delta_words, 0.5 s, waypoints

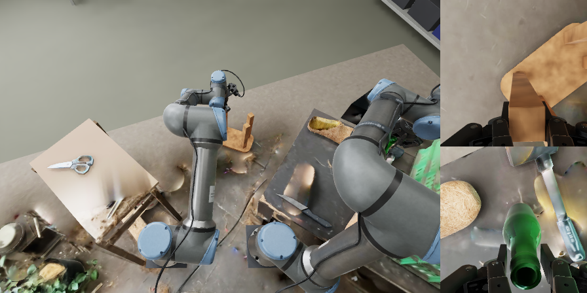R 671 833 456, 0 100 0, 56 0 -83, 37. L 10 1198 891, 10 99 7, 52 1 -85, 32. Camera 1460, -1 88 47, 100 1 0

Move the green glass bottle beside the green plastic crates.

R down 6 tipaway 0 close 37 L right 1 down 1 near 2 tipaway 0 close 31
